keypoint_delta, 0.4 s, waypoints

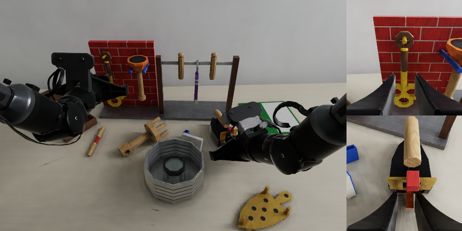R 134 429 418, -25 65 72, 94 1 33, 20. L -186 292 518, 5 19 98, 100 1 -6, 23. Camera 452, -1 62 78, 100 2 0

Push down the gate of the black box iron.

R515451465497501498506501501 L500500500504500500496500500
